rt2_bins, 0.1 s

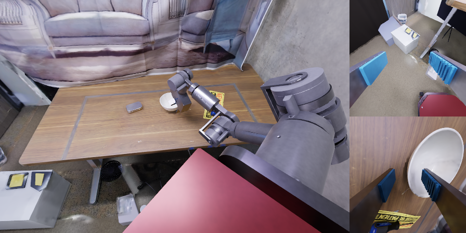R 469 -573 69, 31 -14 -94, 86 -38 34, 46. L 458 376 49, 73 1 -69, 2 -100 0, 74. Base. Head -49 49. Camera 31 -58 748, 44 -50 -75, -75 -66 0

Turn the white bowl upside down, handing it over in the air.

0 130 128 126 128 127 128 97 128 128 128 128 128 128 0 128 128 128 128 128
